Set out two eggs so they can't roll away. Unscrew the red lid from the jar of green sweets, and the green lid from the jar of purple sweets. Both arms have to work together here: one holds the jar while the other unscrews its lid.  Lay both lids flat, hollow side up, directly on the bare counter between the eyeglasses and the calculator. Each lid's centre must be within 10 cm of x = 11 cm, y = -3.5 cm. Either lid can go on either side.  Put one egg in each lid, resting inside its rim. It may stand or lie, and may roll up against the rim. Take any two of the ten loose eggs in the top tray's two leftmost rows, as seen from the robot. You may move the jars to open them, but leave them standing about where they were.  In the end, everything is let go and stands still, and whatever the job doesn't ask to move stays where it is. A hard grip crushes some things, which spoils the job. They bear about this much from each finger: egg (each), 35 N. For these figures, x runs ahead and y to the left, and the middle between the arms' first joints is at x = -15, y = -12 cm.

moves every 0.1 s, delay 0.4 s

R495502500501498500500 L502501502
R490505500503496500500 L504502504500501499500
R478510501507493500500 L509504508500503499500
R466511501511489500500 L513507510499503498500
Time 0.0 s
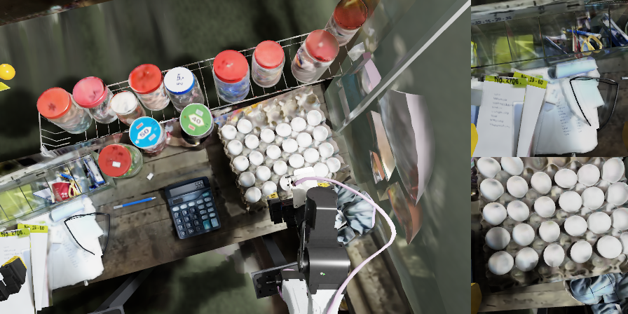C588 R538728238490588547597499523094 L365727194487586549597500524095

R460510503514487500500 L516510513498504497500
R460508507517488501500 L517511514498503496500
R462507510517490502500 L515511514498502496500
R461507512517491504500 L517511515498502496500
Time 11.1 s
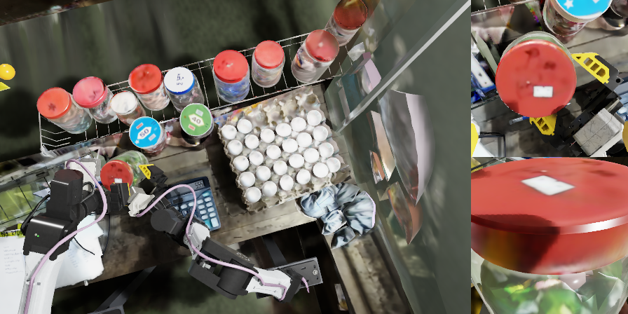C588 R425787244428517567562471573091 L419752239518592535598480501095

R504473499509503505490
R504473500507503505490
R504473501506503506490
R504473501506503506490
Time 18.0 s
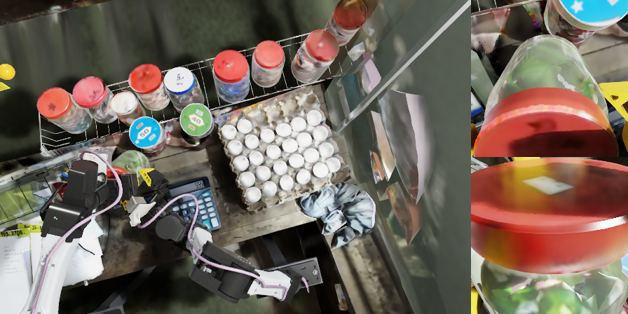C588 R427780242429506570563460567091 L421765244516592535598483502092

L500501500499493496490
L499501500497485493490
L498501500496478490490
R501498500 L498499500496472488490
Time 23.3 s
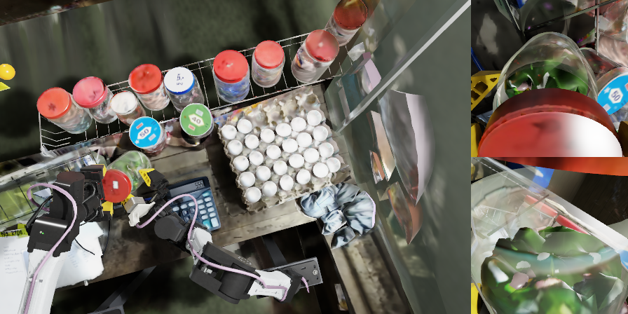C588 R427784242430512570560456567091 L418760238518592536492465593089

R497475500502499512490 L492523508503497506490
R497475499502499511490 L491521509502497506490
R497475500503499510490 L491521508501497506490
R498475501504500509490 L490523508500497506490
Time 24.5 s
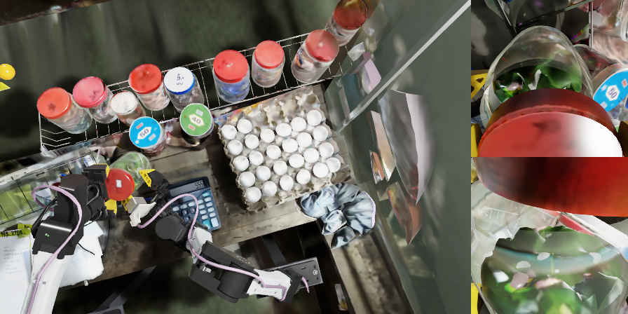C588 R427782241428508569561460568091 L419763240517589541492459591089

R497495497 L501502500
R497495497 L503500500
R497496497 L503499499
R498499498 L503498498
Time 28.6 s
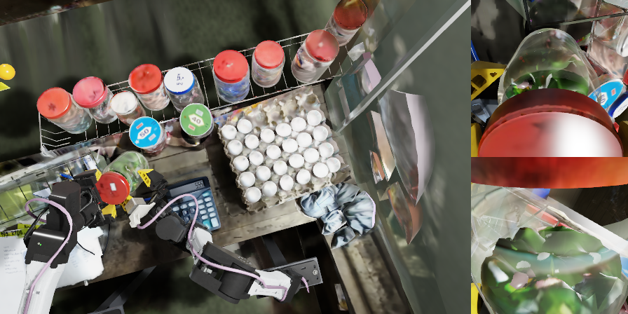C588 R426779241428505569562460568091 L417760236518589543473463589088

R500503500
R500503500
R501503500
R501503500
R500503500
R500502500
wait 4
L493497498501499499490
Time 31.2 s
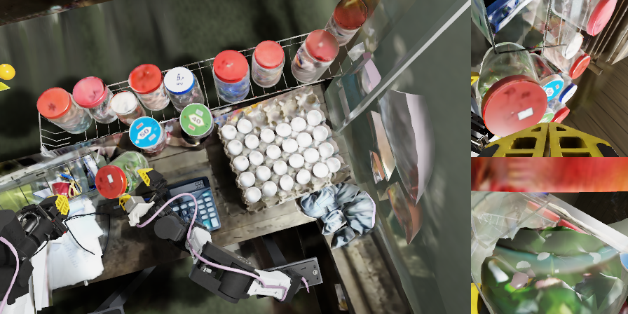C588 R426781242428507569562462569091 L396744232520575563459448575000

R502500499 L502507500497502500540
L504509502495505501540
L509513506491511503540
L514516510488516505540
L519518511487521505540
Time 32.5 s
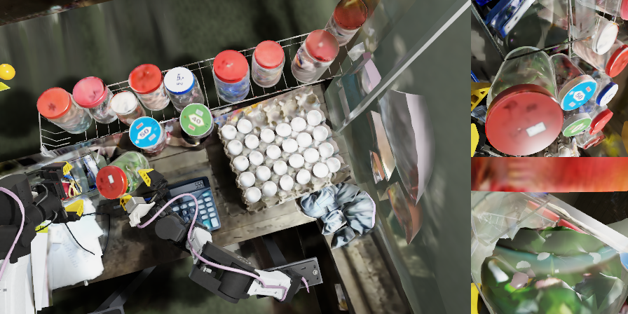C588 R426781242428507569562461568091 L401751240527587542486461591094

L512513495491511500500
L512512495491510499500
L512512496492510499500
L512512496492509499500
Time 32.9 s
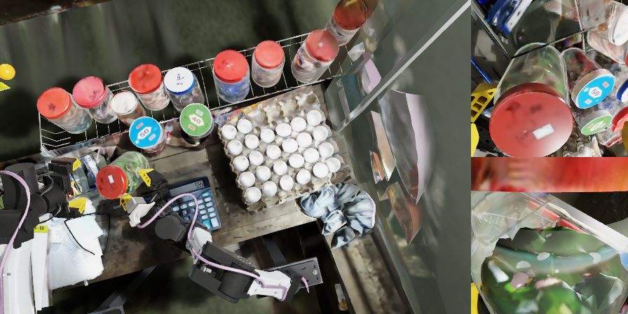C588 R426781242428507569562461568091 L404754242531590532500467594094

L510510495493507499500
L508508494494505499500
L506507493495504499500
L506507495496503499500
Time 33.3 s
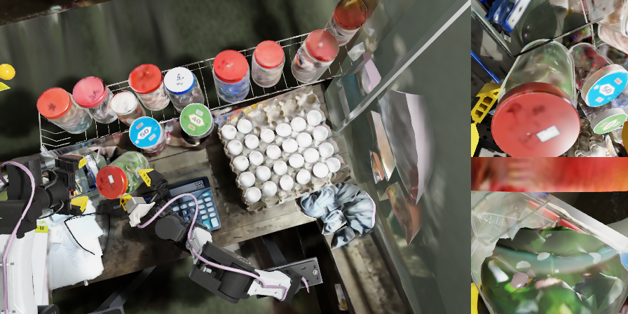C588 R426781242428507569562461568091 L405755243532591527506470595094

L506507496496503499500
L506507496496502498500
L505506497496502499500
L503504498
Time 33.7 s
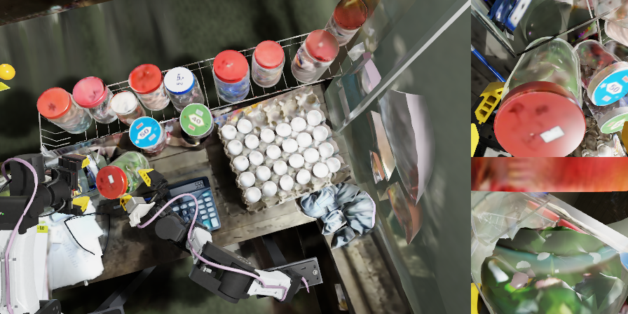C588 R426781242428507569562461568091 L406756242533592524509472596094

L502502499
hold
hold
hold
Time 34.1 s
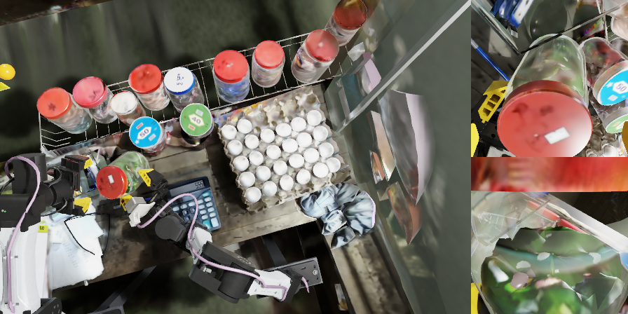C588 R426781242428507569562461568091 L407757242534592520511475596094

hold
L500503501501500499500
L501508502502501498500
L502515503502502497500
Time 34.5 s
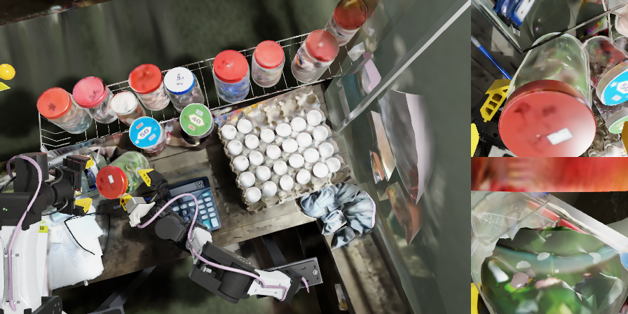C588 R426781242428507569562461568091 L407757241534592519511476596094

L503517504503502496500
L503510506505502496500
L503505507506501497500
L504500507507500499500
L504499506506500499500
L503498505505499500500
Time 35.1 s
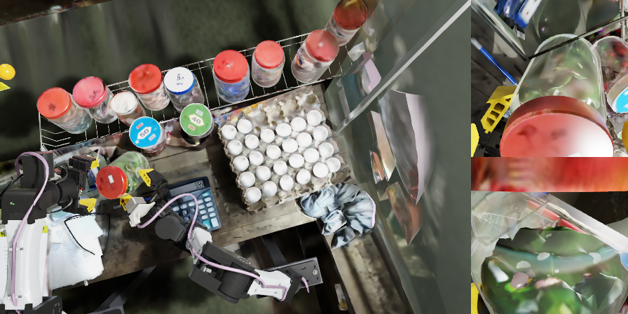C588 R426781242428507569562461568091 L409764241537592515512479597094

L503495504505499500500
L503496502504499500500
L503498502504499500500
L502497501504498500500
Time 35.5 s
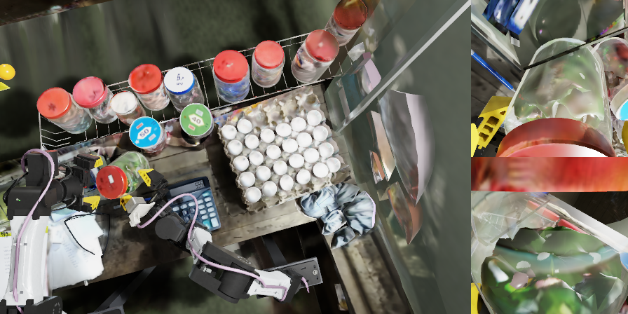C588 R426781242428507569562461568091 L409769242539591516513477596094

L501494501504498500500
L500491501504498500500
L499488502504498500500
L499488501504498500500
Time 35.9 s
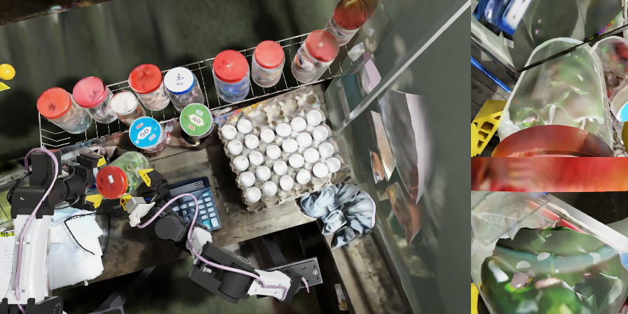C588 R426781242428507569562461568091 L411771243539591517514476596094

L499488500504498500500
L499489500503498500500
L499492500
L499497501
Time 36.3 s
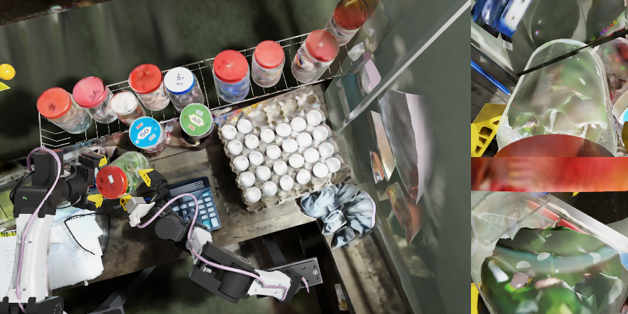C588 R426781242428507569562461568091 L411772243539591517514476596094

hold
hold
hold
hold
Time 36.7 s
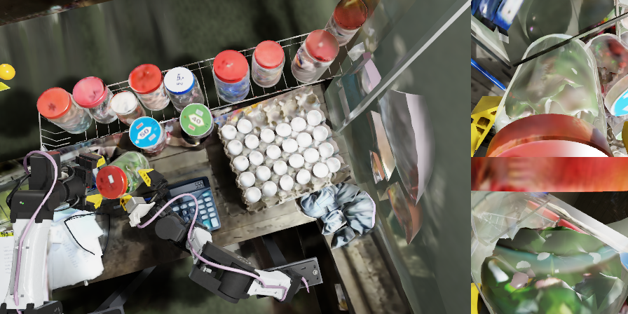C588 R426781242428507569562461568091 L411768243539590520512473595094

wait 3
L501501500
L502500500
L506499499
L508497498
L508497498
L508496498
L508495497
L507494497
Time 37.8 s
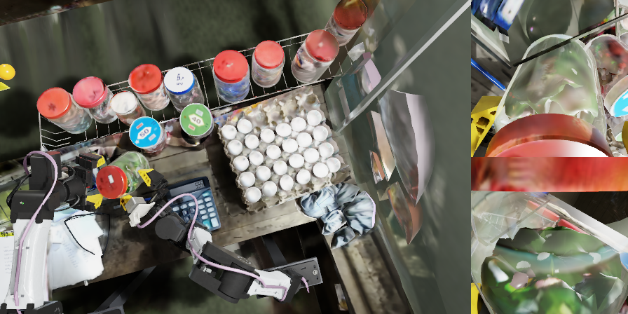C588 R426781242428507569562461568091 L411768243538590520512473596094

L507494497
L506493498
L504493498
L503493498
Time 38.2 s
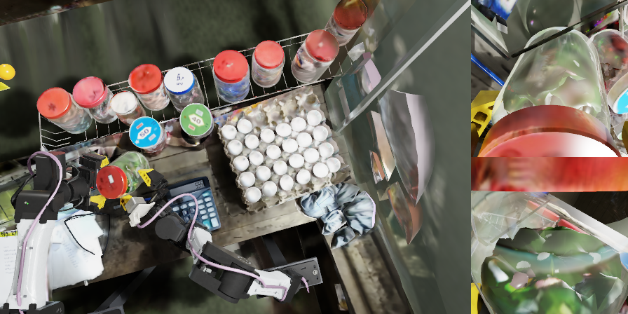C588 R426781242428507569562461568091 L414768243538590520512474596094

L501493498
L501493498
L501493498
L501493498
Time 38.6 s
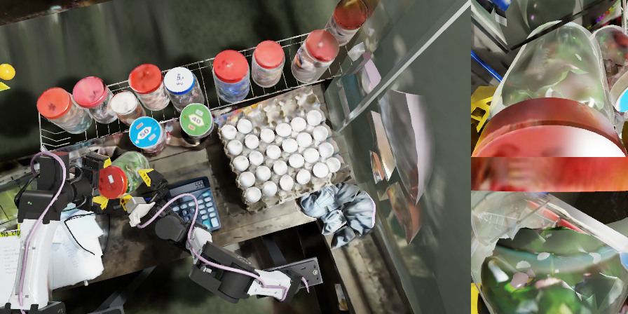C588 R426781242428507569562461568091 L415768242538590519512475596094

L501495498
L501497499
hold
L500503499
L500503499
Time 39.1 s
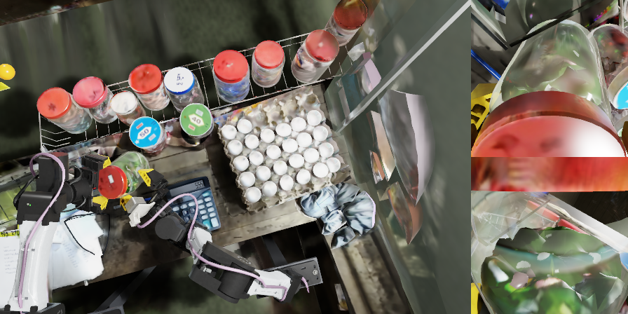C588 R426781242428507569562461568091 L415767242538590520512473596094

L500503499
L500503499
L500503499
L500502500
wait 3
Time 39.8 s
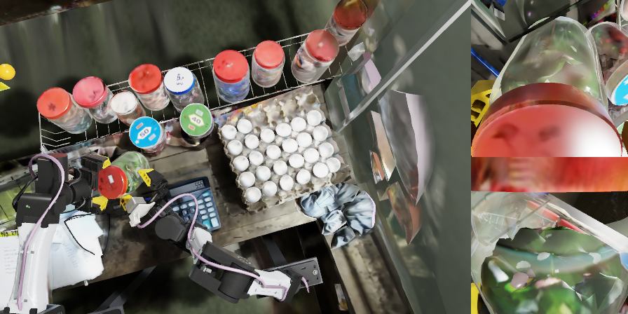C588 R426781242428507569562461568091 L416766242538590521512473595094

L500501500500500500460
L500501500500500500460
L500501500500500500460
L500501500500500500460
L500501500500500500460
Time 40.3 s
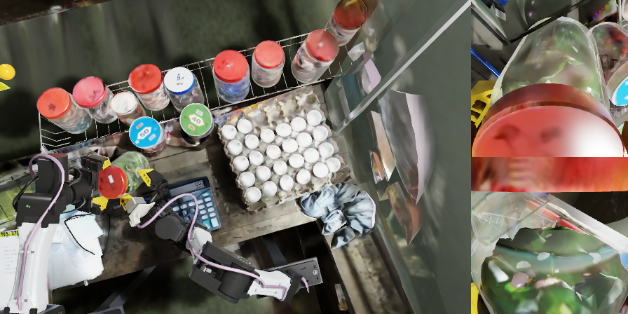C588 R426781242428507569562461568091 L416766242538590521512473595090

hold
hold
hold
hold
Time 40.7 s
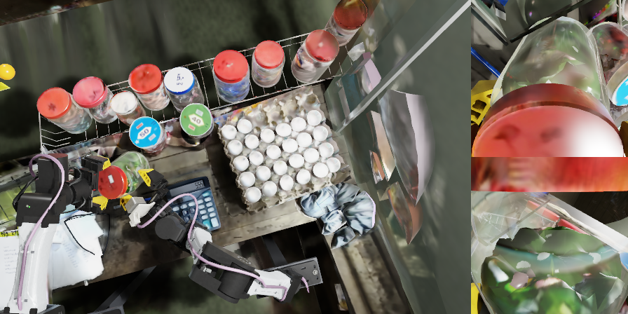C588 R426781242428507569562461568091 L416766242538590521512473595090

hold
L499495500
L498491499
L490478496502498498490
L482467493505497497490
L474459490509494495490
R501502501 L466453487513491494490
R503509504498502498490 L462453488515490494490
R506517509496505496490 L459454490517489494490
R504514506497503497490 L466460493518491493490
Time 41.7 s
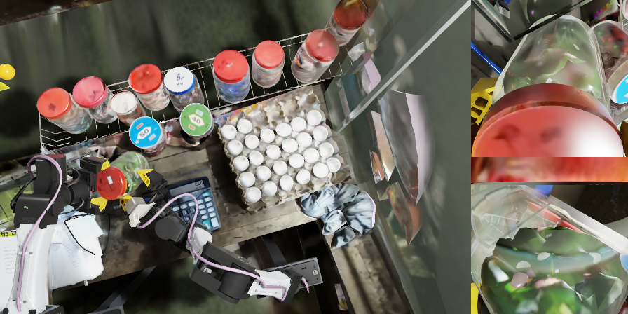C588 R426779241427506568561461569091 L415764241540589521511473596090

R499510501 L475470494515494492490
R494505501495498502490 L478472494519495492490
R492503503491498504490 L481472493523497491490
R489501510485498508490 L487474491527499492490
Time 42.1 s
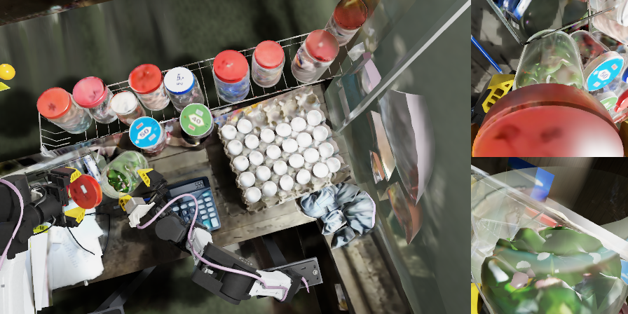C588 R427778242429505570563461567091 L402751235540584537498461592090

R486497516481499511490 L492473494531502492490
R483498520479499513490 L497474496534504493490
R483502520479499514490 L498475498535504494490
R486504512484498510490 L498475503528504496490
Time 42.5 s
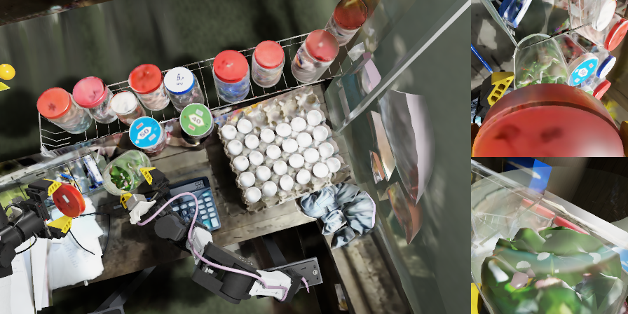C588 R427781243430509571565466568091 L394747229542575551487450585090

R488514506488497507490 L498473506524504498490
R490519502491497503490 L498473508521504499490
R489519502493497503490 L498479503518503499490
R490513503495497503490 L498481502516503499490
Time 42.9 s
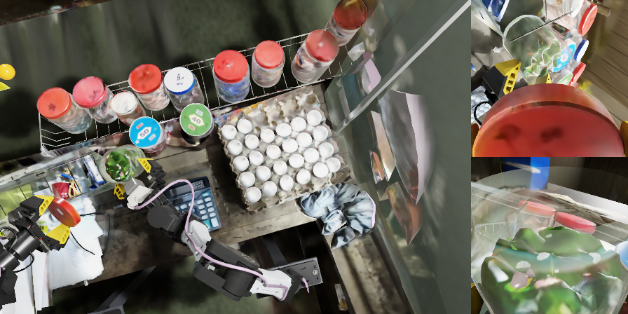C588 R424780250431514571569486571091 L392746223547558567482432571090

R491505504497498504490 L499481502514502499490
R491501504499498504490 L499482503512502499490
R491500503500498504490 L499484503510502500490
R491501502501498504490 L498484503509502500490
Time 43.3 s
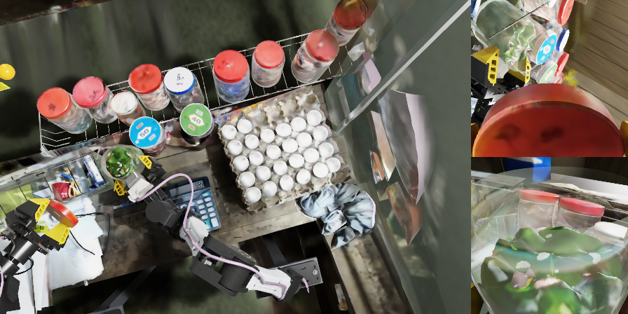C588 R423787251430520569569495572091 L392744223549547574481423561090

R492502501501498504490 L498485502509502500490
R493501501501498503490 L498487501508502500490
R494501500501497502490 L499487501507501500490
R494500500501497501490 L499489502506501501490
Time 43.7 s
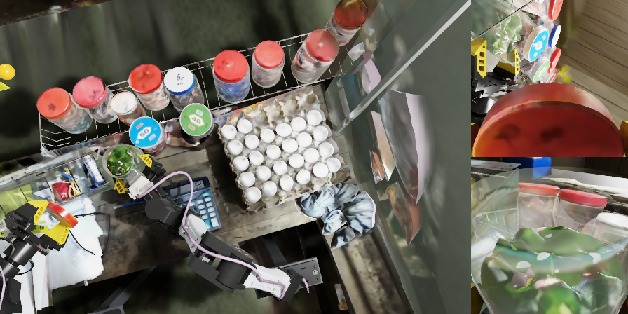C588 R422789252430521569570497572091 L392743223550542576481420557090

R494500500 L500491502505501501490
R494500500 L500493502504501501490
R494500500 L500494501503501500490
R495500499 L499496500
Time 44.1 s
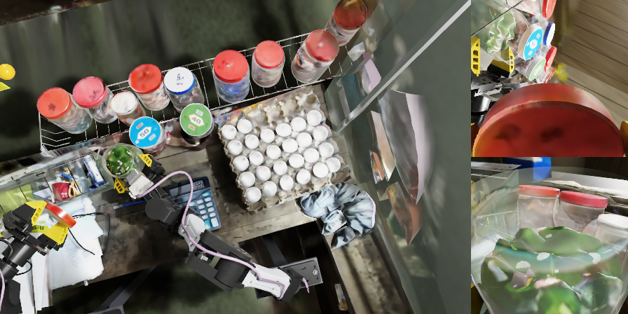C588 R422790252430519569570498572091 L392741223550539577481418554090

R496500498 L499497500
R497500498
R498500499
hold
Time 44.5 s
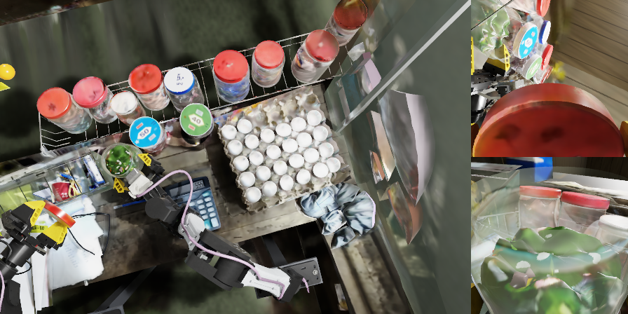C588 R421790253429519568569499572091 L392740223551537578481417552090

hold
hold
hold
R500496500500500500514 L503500500501501500490
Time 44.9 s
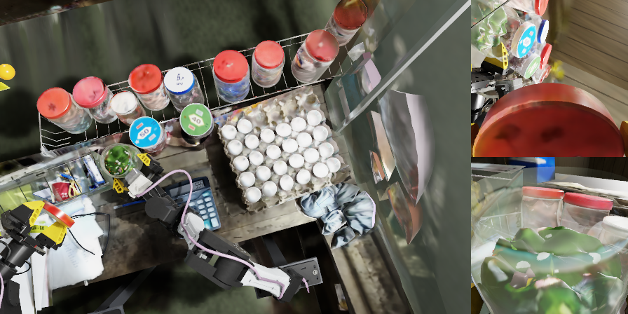C588 R421790252428518567568499573091 L391739223551536578481416551090

R500492499 L506501500503503500490
R503478497 L513502500506506500490
R507471493 L520504500509510500490
R509476492497501496500 L518503501508509500490
R515472487497499496500 L521501501510510500490
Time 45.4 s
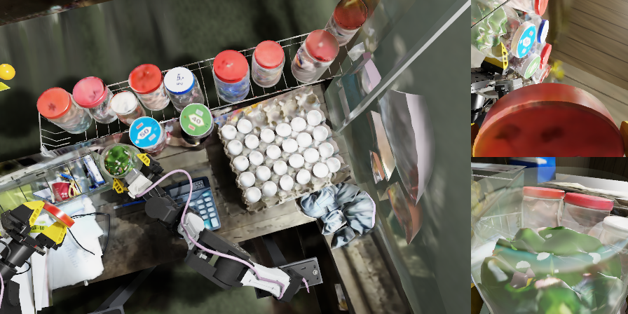C588 R420789253428517567568499573092 L392739223551536578481416551090

R521477482496497495500 L523500502512511500490
R523497479493495491500 L523502501511511500490
R525510474492489489500 L526501501512514499490
R526518469491483488500 L528501503514516499490
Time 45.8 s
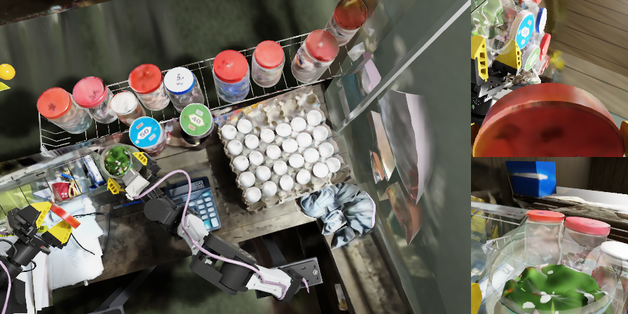C588 R420776253427510568568500573094 L395741223556531577484413547090

R530523464491477488500 L532504503515518499490
R531520463492474490500 L534508503514519499490
R529518460493472492500 L533506502515519500490
R527516456493470493500 L532504501516519500490
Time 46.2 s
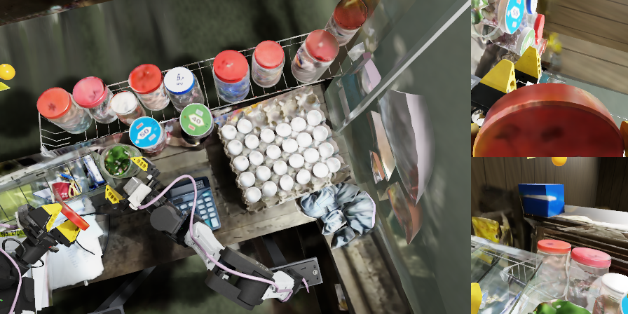C588 R424761247422502562562502578094 L402741223565522573489408538090

R527515454494469493500 L531505502516519500490
R528513452494468493500 L531507502516519500490
R528513452495468493500 L531509504515519500490
R527515453494470493500 L529509504514517500490
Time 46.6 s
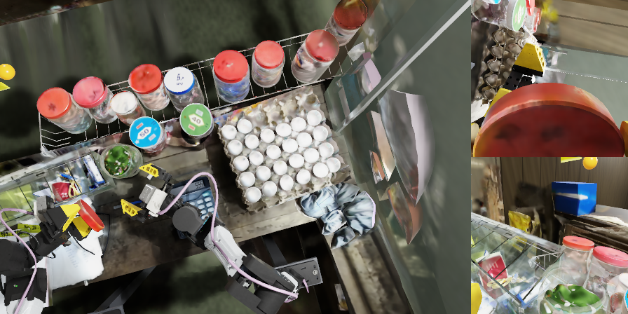C588 R433757239410502543543501590094 L412743223578512562494404527090

R520521462493477492500 L521506504512513500490
R515521466492477491500 L519501505511510500490
R511519470492478490500 L519498507511509501490
R510519476491481490500 L518499508509507501490
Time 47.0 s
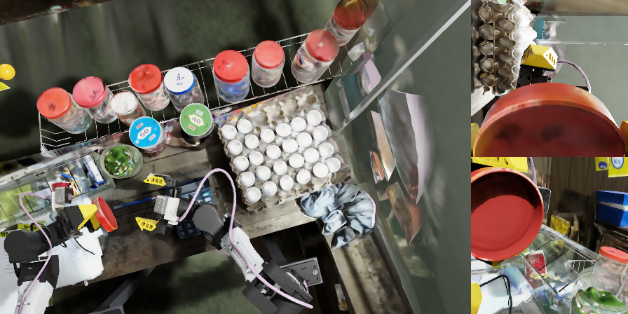C588 R441751229401498516516498599094 L421746224588505547497401515090

R504515481491483491500 L515501508505505500490
R500514486491485490500 L512503507503502500490
R498516489490487490500 L511503508
R498521492488489488500 L510502508
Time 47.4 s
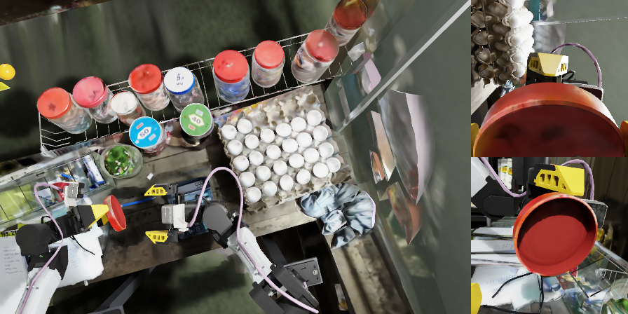C588 R445749220400497493493494600094 L427747225593501536499400506090

R498527494487491487500 L509503509
R497530497486492486500 L508504510
R496530498486492486500 L507505511
R497530498486494486500 L506505511
